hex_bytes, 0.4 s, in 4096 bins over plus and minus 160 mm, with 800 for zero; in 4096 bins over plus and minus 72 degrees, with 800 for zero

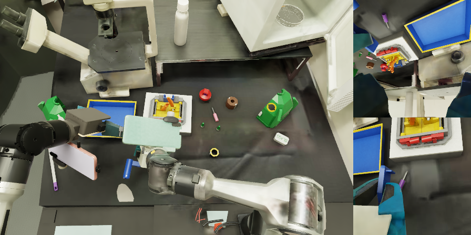R -56 730 271, -13 82 56, 97 21 -9, 7. L -166 645 314, 32 80 50, -88 5 47, 42. Camera 846, 4 89 46, 100 -5 0

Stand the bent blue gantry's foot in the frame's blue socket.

C0B7A89BC8C78F9825FE781569B9988367DF6ACAC9
